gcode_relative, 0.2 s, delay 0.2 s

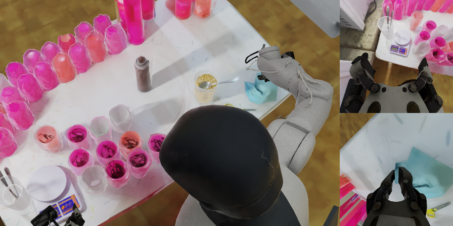R 240 -759 24, 13 -37 -92, -71 62 -35, 9. L 453 228 271, 80 -16 -58, -18 -98 2, 121. Camera -1 280 1573, 26 -37 -89, -82 -58 0

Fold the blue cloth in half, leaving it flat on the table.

T1 G91 G1 X-12.5 Y9.3 Z16.6 A-4.6 B-6.6 C0.9 S0.0
